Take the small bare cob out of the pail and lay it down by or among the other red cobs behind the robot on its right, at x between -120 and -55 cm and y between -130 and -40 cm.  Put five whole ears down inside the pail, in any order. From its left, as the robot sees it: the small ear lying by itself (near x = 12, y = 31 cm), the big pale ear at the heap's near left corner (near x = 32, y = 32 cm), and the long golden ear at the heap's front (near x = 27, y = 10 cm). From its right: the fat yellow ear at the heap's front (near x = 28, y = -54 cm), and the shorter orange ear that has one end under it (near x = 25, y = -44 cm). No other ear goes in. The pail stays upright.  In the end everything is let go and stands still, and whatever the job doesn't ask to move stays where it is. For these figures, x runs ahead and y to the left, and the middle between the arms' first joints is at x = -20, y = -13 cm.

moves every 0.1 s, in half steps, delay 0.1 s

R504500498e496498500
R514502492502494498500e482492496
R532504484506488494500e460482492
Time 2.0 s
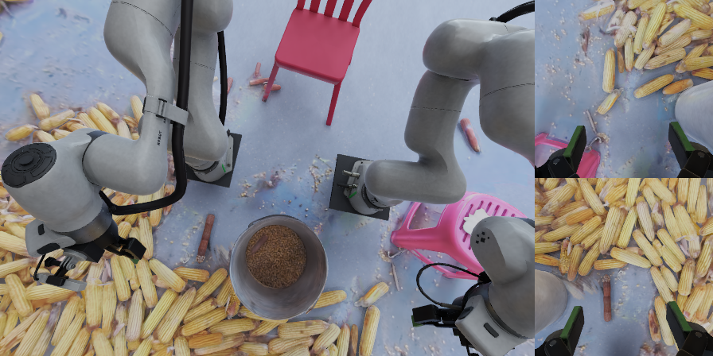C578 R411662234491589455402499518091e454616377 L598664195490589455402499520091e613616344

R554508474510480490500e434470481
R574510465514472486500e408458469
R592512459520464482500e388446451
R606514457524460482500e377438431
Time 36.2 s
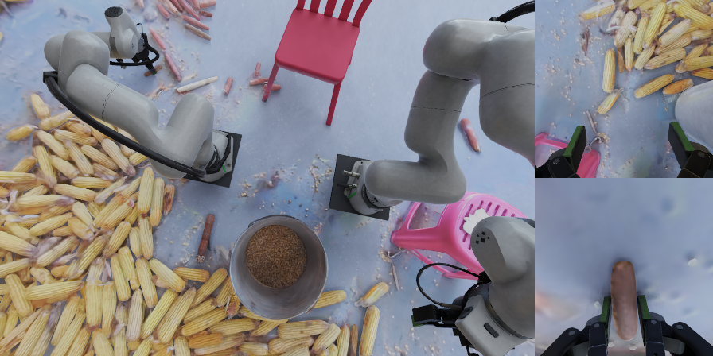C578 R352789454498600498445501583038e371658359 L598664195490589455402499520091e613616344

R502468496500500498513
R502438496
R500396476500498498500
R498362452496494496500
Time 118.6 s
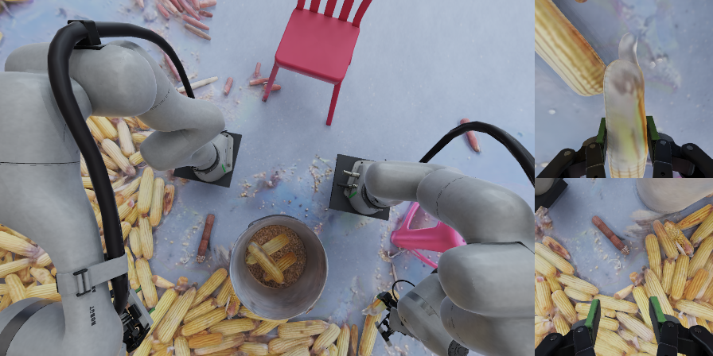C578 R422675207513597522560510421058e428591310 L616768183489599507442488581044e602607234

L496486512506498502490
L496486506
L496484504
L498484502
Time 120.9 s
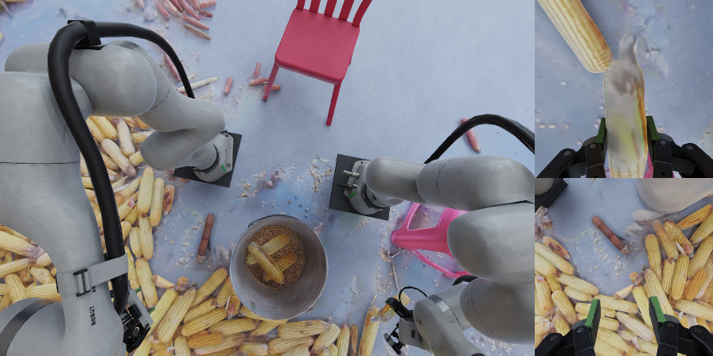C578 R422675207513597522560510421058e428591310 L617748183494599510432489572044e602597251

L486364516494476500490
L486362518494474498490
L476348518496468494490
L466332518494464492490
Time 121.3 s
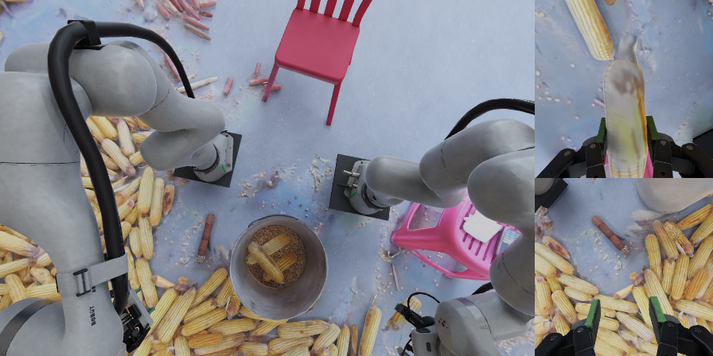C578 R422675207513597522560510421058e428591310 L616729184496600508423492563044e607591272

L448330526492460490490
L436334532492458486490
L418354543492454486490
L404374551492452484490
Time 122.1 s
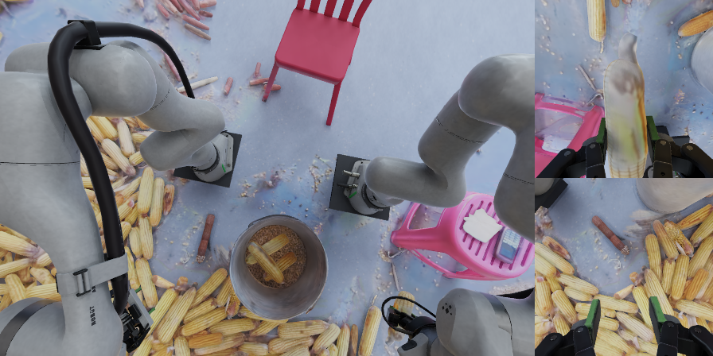C578 R422675207513597522560510421058e428591310 L593693195507600504404506527044e610593305

L408482543496472496490
L404484543496474496490
L400488545496476496490
L398490545498476498490
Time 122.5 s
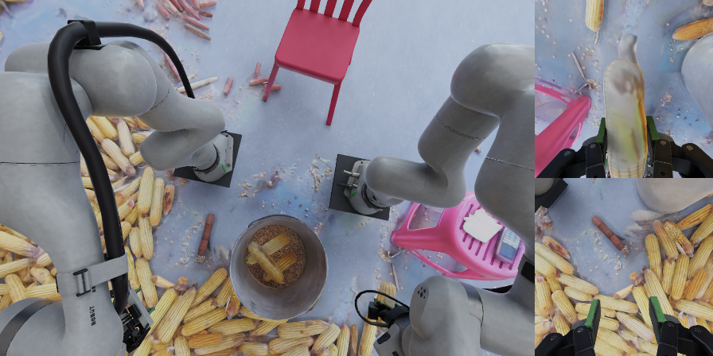C578 R422675207513597522560510421058e428591310 L582691201512599504401512512044e608594310

L398490545498476498490
L398492545498476498490
L398490543498476498490
L396488541498476498490
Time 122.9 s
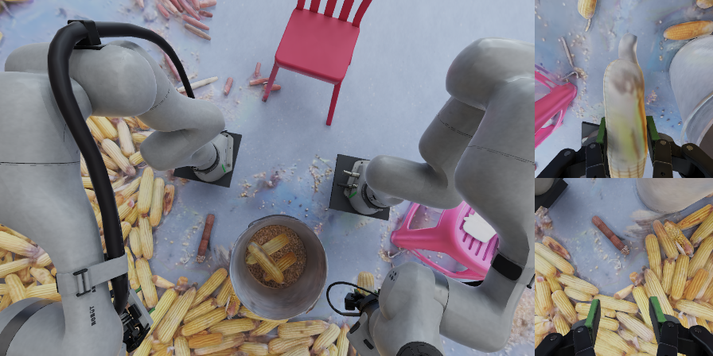C578 R422675207513597522560510421058e428591310 L569691208516599504401516500044e607594311

L394486541498478498490
L392486539498478498490
L390488539500478498490
L386490539502476498490
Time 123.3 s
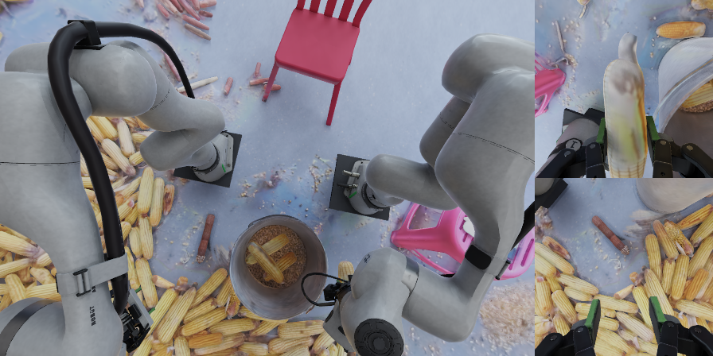C578 R422675207513597522560510421058e428591310 L557690215519598503403519487044e605594312

L384494539502476498490
L384494539504476498490
L384500539504478498490
L382506541504478498490
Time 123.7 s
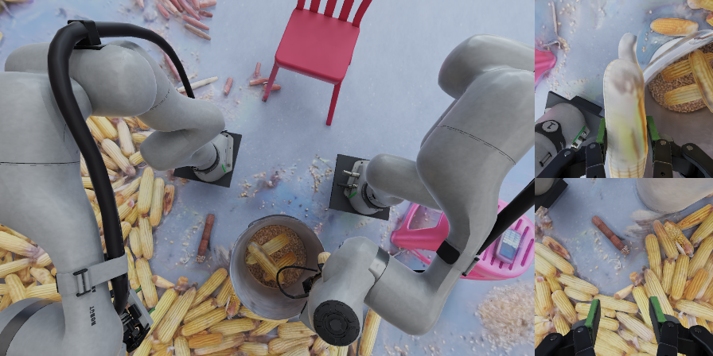C578 R422675207513597522560510421058e428591310 L544690221522598504406522475044e602593309

L382510541504478498490
L386526541506478498490
L390538539506480500490
L396548537508482500490
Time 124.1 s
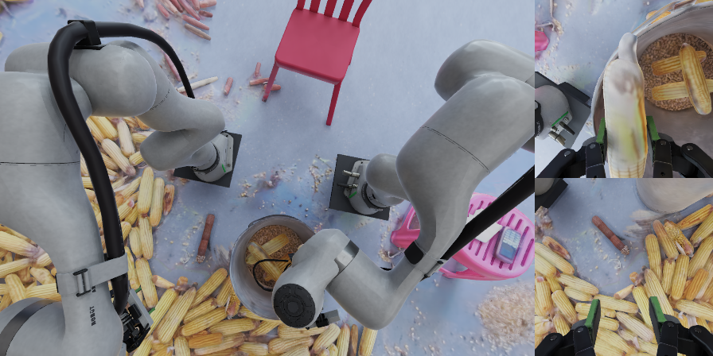C578 R422675207513597522560510421058e428591310 L532693227525597505410525464044e597592304

L412566527508486502490
L424582515506490506490
L438592506504494506490
L452598498502496506490
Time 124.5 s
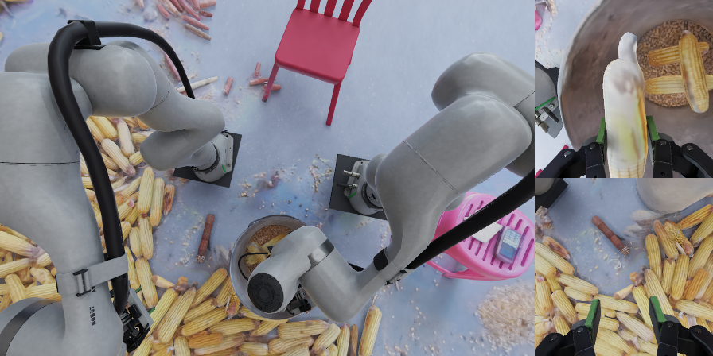C578 R422675207513597522560510421058e428591310 L523702232527596509414528457044e593591295

L464602494502498506490
L470604492502500508490
L474604492502502508490
L474604494500502508490
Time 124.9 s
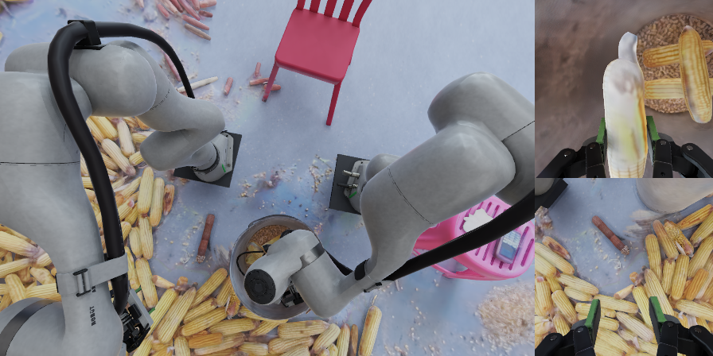C578 R422675207513597522560510421058e428591310 L521717233527596510415529456044e588591284

L472604496500502508490
L472604498502500508490
L470604498502500508490
L470606498504500508490
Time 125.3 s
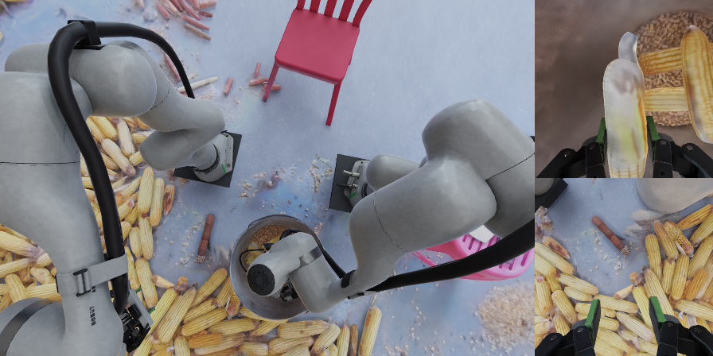C578 R422675207513597522560510421058e428591310 L522731232528596508415529457044e584592273

L470606498504500510490
L470604498504498510490
L470598500504498510490
L468578502504498508490
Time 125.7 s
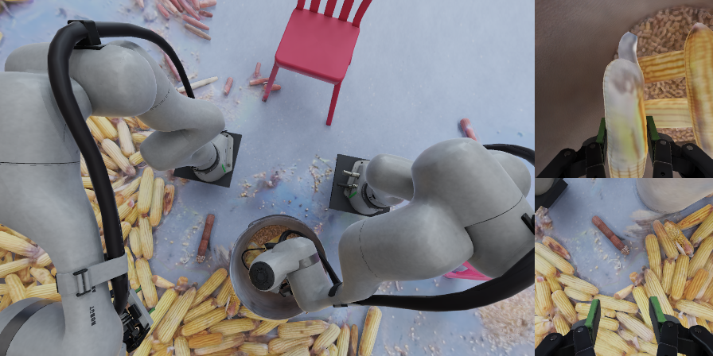C578 R422675207514597522560510421058e428591310 L522746232528596508415529457044e580597259

L466566504502500508490
L464552500502500508490
L462542498500500508490
L464536498500500508490
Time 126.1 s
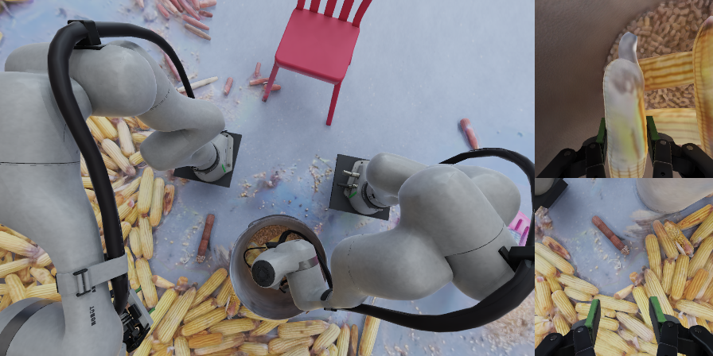C578 R422675207514597522560510421058e428591310 L523756232528596510415529457044e577602250

L464530498500500508490
L466528498500500508490
L466526498502498508490
L468526498502498508490
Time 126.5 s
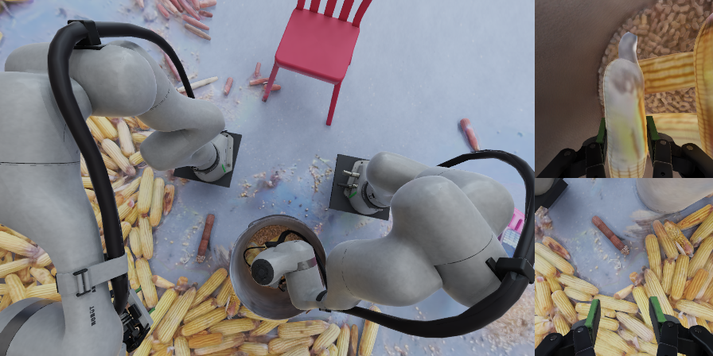C578 R422675207514597522560510421058e428591310 L522760232528596509415529457044e574604247

L468526498500498508490
L468520498500500510490
L468514500500500508490
L468508500500500508490
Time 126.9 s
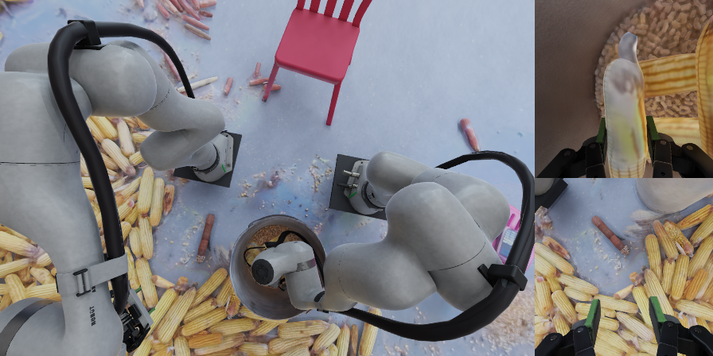C578 R422675207514597522560510421058e428591310 L522762232528596510415529457044e573606245

L468506498500500508490
L468506498500500508490
L468506498500500508490
L468506498500500508490
L474506498502498506490
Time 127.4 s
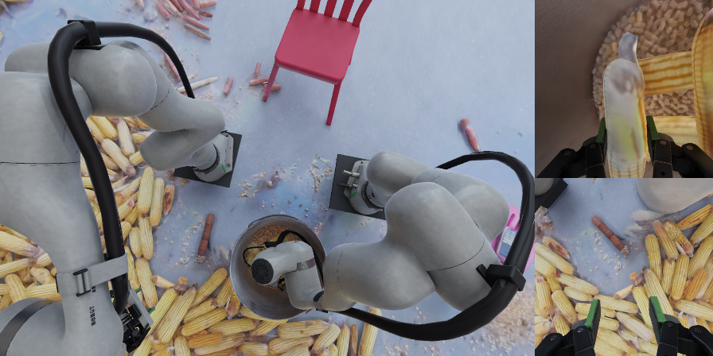C578 R422675207514597522560510421058e428591310 L521762232527596509414528457044e573606245

L482506498
L488506500
L490504500
L490504500
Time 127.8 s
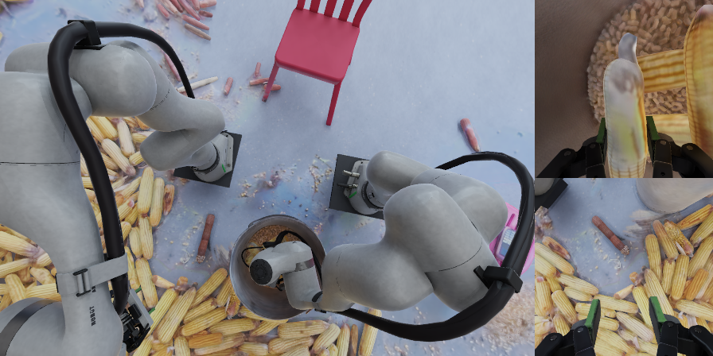C578 R422675207514597522560510421058e428591310 L519763232526596509414527457044e572606245

L490504500
L490504500
L490504500
L490504500
L490504500
L490502500
L490502500
L490502500
L490502500500500504514
L490502500500500504512
L490502500500500504512
L498500502502500500505
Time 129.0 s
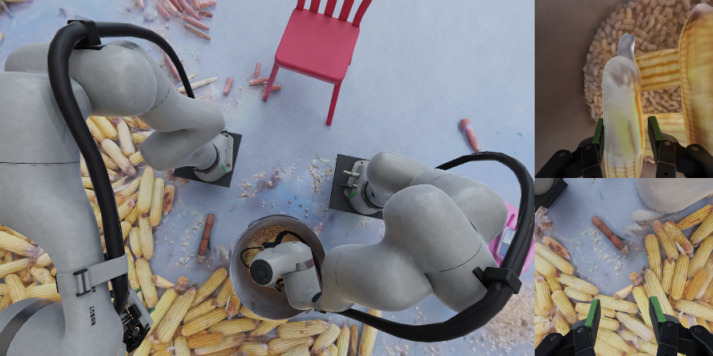C578 R422675207514597522560510421058e428591310 L518763232524597509414526457054e572607245

L506474504
L504448502
L506420502
L512394500
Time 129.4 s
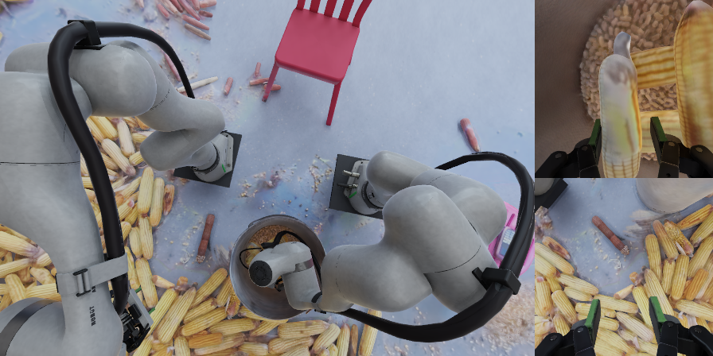C578 R422675207514597522560510421058e428591310 L516762232523597511414525455056e573606245

L522362500498504496500
L532340498498506494500
L540324500498506492500
L546364502496506492500
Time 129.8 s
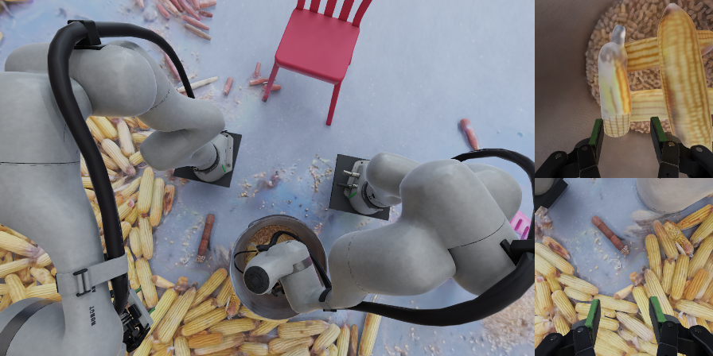C578 R422675207514597522560510421058e428591310 L512746232521597512414524455056e578599255

L546362504496506492500
L546358508498506492500
L546342510502504492500
L544326506500504494500
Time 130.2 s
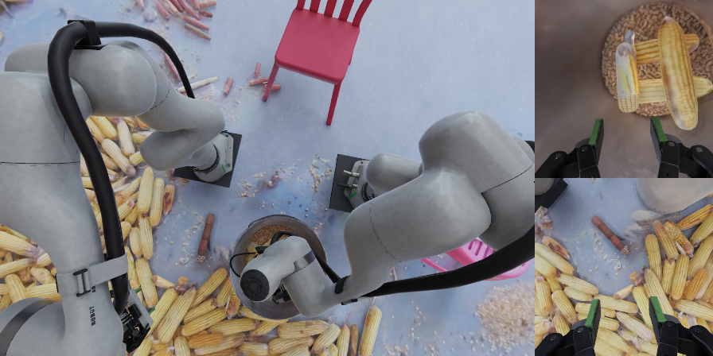C578 R422675207514597522560510421058e428591310 L513727231522597510414524455056e584593272

L542320504500506496500
L564332484500510498500
L586350467502516500500
L602392457504518500500
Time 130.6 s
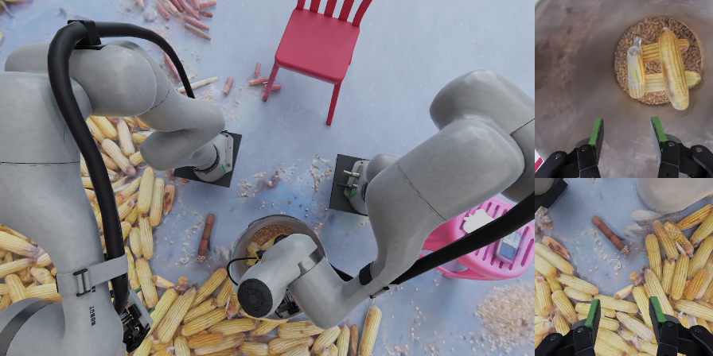C578 R422675207514597522560510421058e428591310 L516702228522597508413523456056e591590288

L606430455506518502500
L602458459506518502500
L602480461506518502500
L604490461506520500500
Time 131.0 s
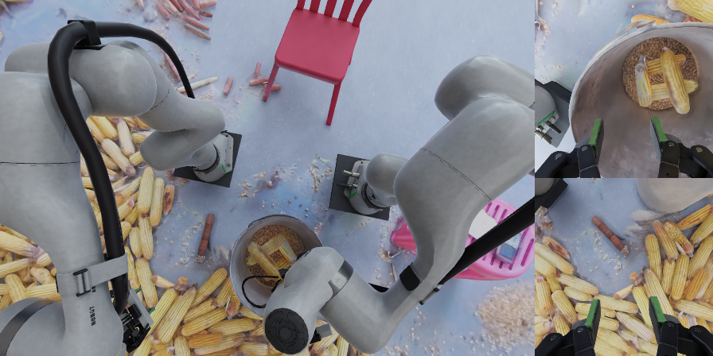C578 R422675207514597522560510421058e428591310 L527690218519598506409520463056e596590296

L606494459504520500500
L606498455502522500500
L606500453502522502500
L602502451500522502500
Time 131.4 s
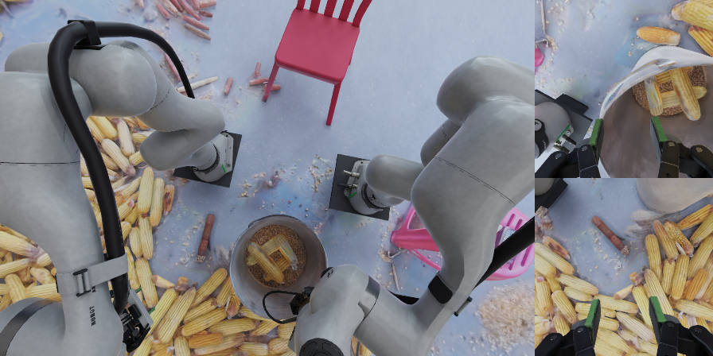C578 R422675207514597522560510421058e428591310 L538689210518598507406519471056e598590296

L602504451500522502500
L600506451500522502500
L598506453500522502500
L596510453500522504500
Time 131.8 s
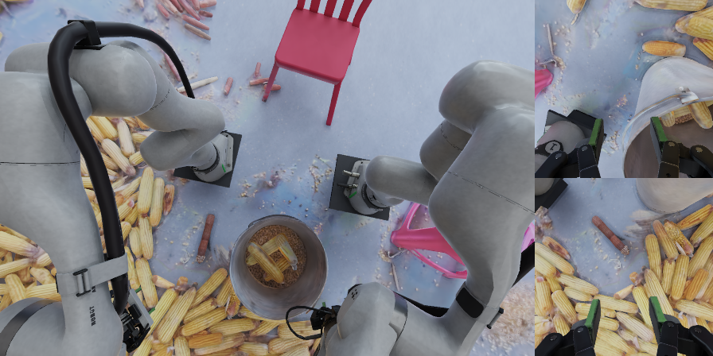C578 R422675207514597522560510421058e428591310 L550689200516599505404516479056e599590296

L594516453500522504500
L592520455500522504500
L590530455502522502500
L588536455502522502500
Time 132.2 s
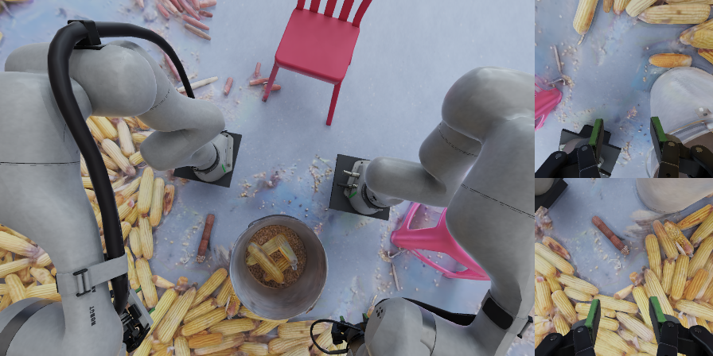C578 R422675207514597522560510421058e428591310 L562690190513599502402513487056e600590294

L586542455504522502500
L582550457504522502500
L580556459504522502500
L576560461504522504500
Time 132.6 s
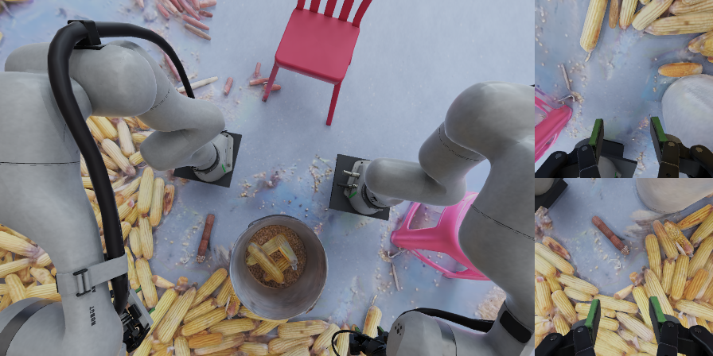C578 R422675207514597522560510421058e428591310 L573695181511599501401511495056e600590288

L572566465504522504500
L570572467504520504500
L568576471504520502500
L562582474504520502500
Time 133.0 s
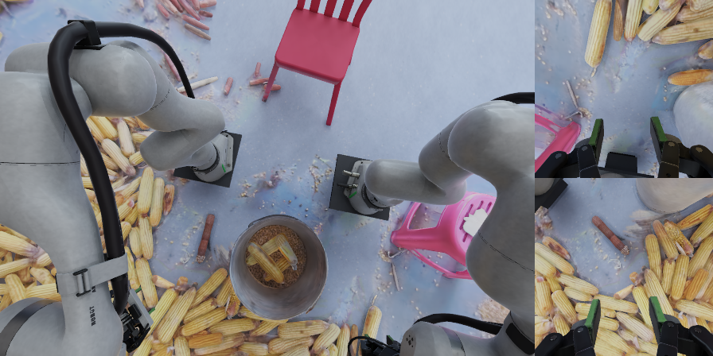C578 R422675207514597522560510421058e428591310 L582704173508600500400508503056e600590280

L558584478504520502500
L554586480504520502500
L552590482504518502500
L548592486504516502500
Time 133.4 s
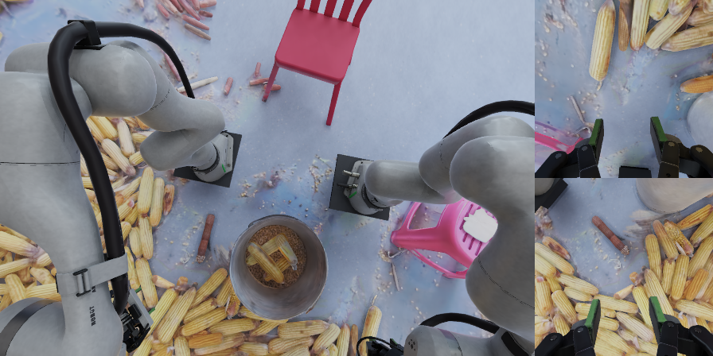C578 R422675207514597522560510421058e428591310 L589715167506600500401506510056e600591270

L546594488504516502500
L542596488504516502500
L540596490504516504500
L538596488504516504500
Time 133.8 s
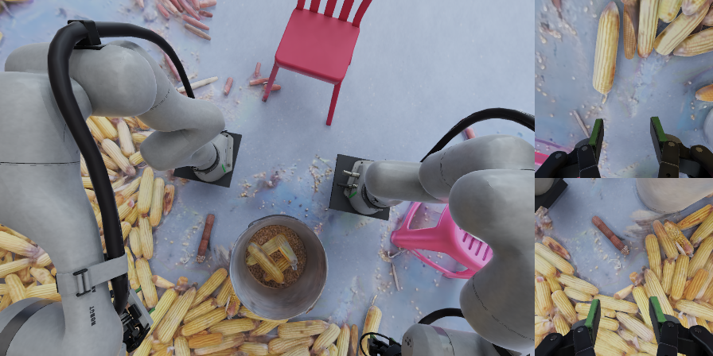C578 R422675207514597522560510421058e428591310 L595729164505600499401505516056e600594258

L536594488506514504500
L534594486506514504500
L532594484504512506500
L530592484504512506500
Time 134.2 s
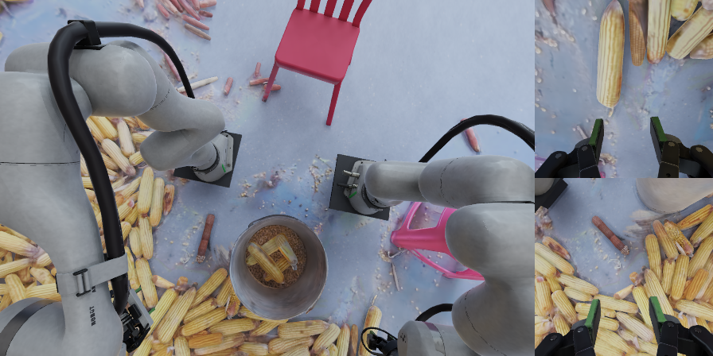C578 R422675207514597522560510421058e428591310 L599743161504600499402505521056e601599247

L528586486504512506500
L524574490504510506500
L520562492504510506500
L514548496504508506500
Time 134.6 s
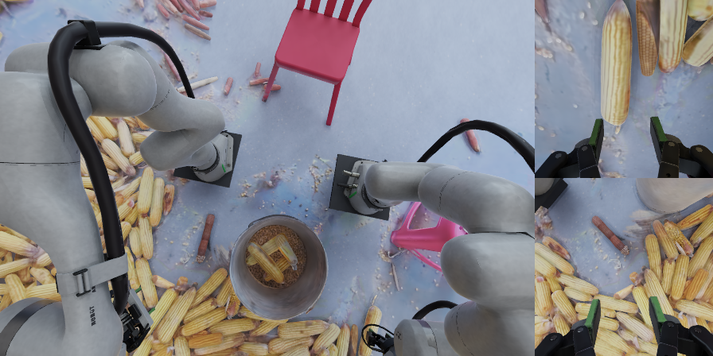C578 R422675207514597522560510421058e428591310 L603755158503600499403504526056e602605236

L510538498504506506500
L508528502504506506500
L506522504504506506500
L504520506504506506500
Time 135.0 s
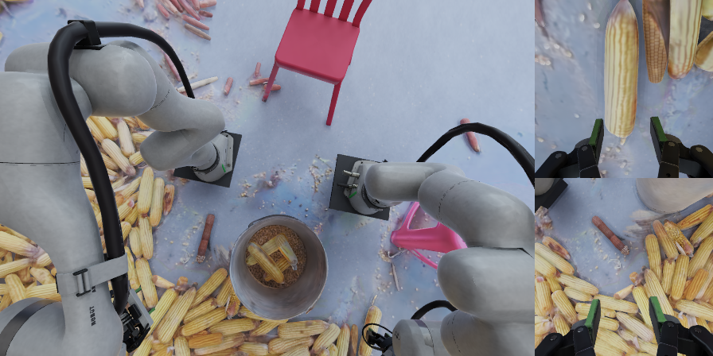C578 R422675207514597522560510421058e428591310 L605761156503600500404503528056e602609231

L504518506504504506500
L504518506504504506500
L504518508504504506500
L502512510504504506500
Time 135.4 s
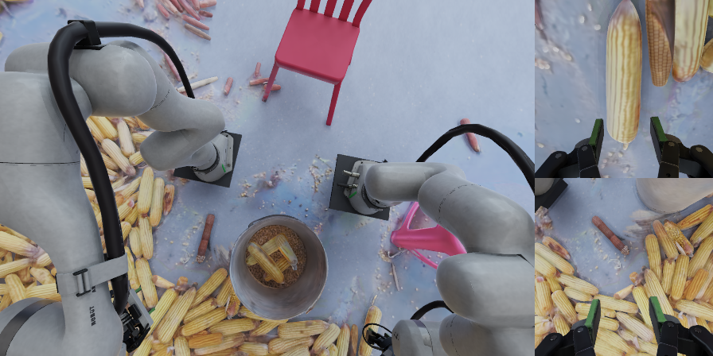C578 R422675207514597522560510421058e428591310 L606764155503600500404503529056e603611229

L500508512504504506500
L498502512502504506500
L498500512502504506500
L498498514502502506500
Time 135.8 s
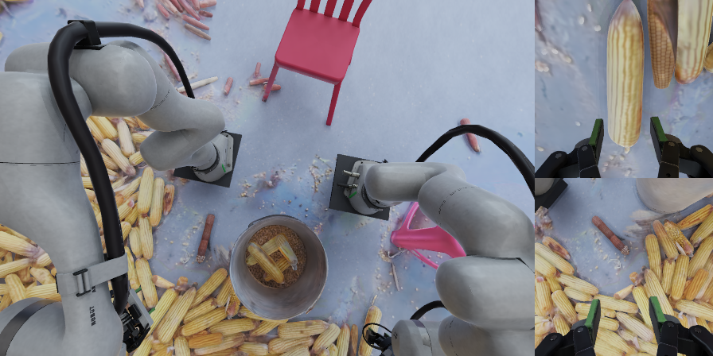C578 R422675207514597522560510421058e428591310 L606765154503600500404503529056e603612228

L498498516504502506500
L500498516504502504500
L500498516
L500498514
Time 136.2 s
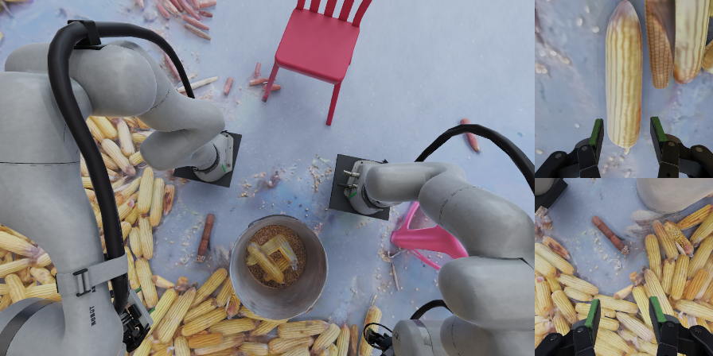C578 R422675207514597522560510421058e428591310 L606766155501600500405501530056e604612228

L498496512
L498496508
L498494506
L500494504
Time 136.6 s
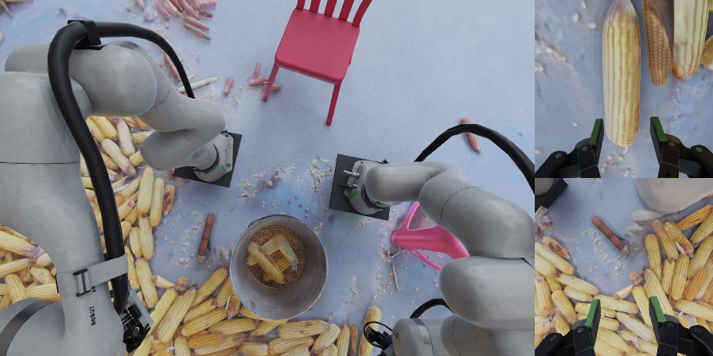C578 R422675207514597522560510421058e428591310 L606766156500600501405500531056e605612228

L500492502
L500494500
L500494500
hold
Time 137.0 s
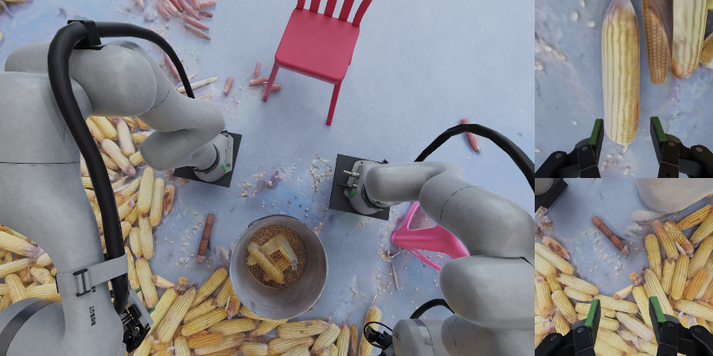C578 R422675207514597522560510421058e428591310 L606765156500600501405500531056e605612228

hold
hold
hold
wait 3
L502530492500504500523
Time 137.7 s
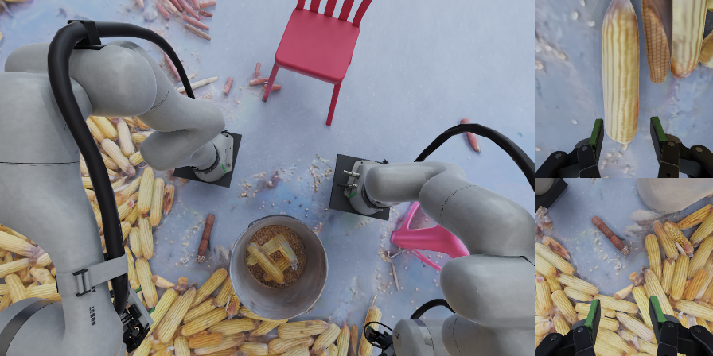C578 R422675207514597522560510421058e428591310 L606765156500600501405500531056e605612228

L504554488498506500523
L504570484498508500520
L504580478498508500511
L506578474496506500500
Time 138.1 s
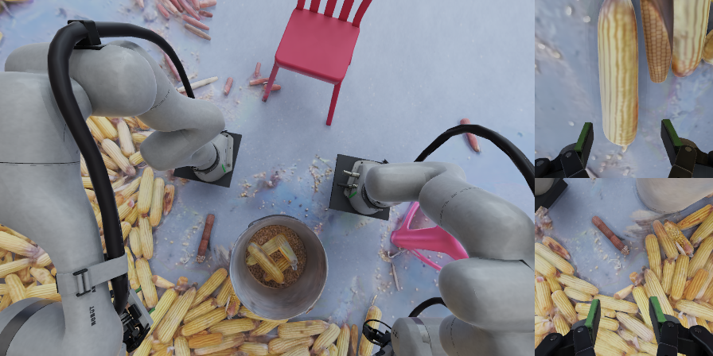C578 R422675207514597522560510421058e428591310 L606769158500600503405499532078e605614227

L506570472496506500500
L506560472494504500500
L506552474494504500500
L506546474494504500500
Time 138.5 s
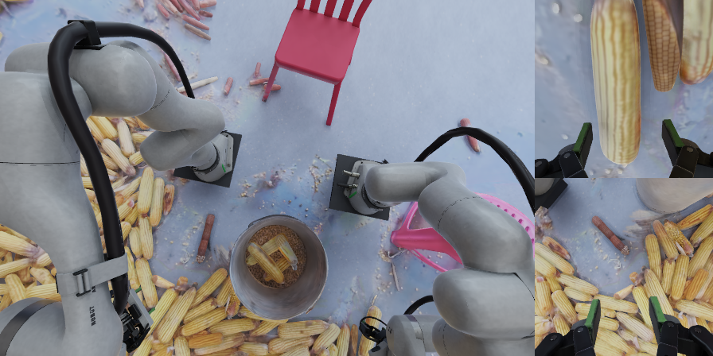C578 R422675207514597522560510421058e428591310 L606776157500600503406499533079e605619222

L506542476494504500500
L506534478494504500500
L506534478494504500500
L506536480494504500500
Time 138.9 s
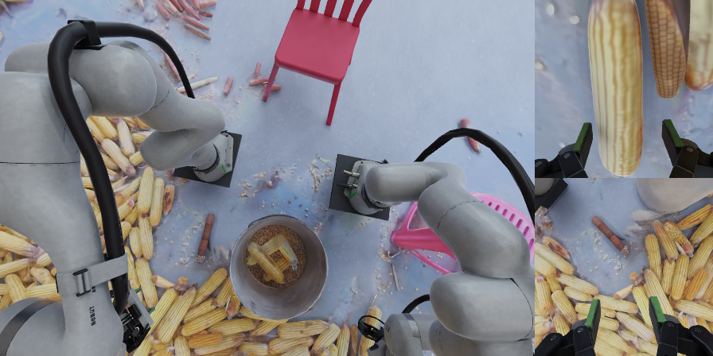C578 R422675207514597522560510421058e428591310 L606779157500600503406499533079e605621220

L506534480496504500500
L506530480496504500500
L506526480496504500500
L506522480494504500500
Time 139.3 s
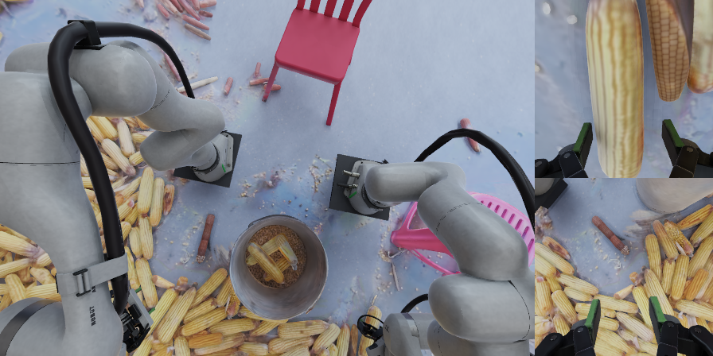C578 R422675207514597522560510421058e428591310 L606781157500600503406499533079e605623219

L506522480494504500500
L506520484
L506516490
L504508494
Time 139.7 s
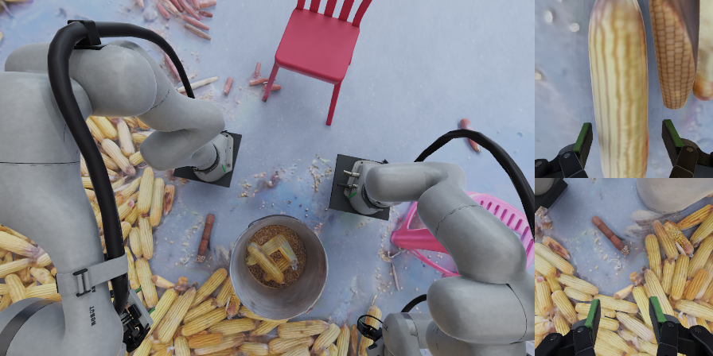C578 R422675207514597522560510421058e428591310 L606783155500600501406499534079e605624218

hold
L498496498
L498494500
L496494502
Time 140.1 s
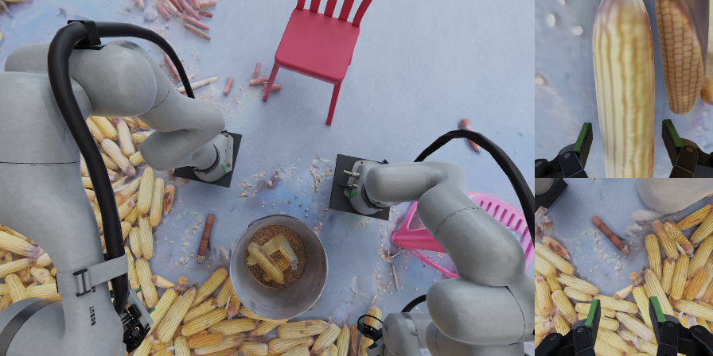C578 R422675207514597522560510421058e428591310 L607785154500600500406500535079e606626217

L498496504
L498496504
L498496504
L500496504
L500496504
L500496504
L500496504502498500460
L500496504502498500460
L500494504502498500460
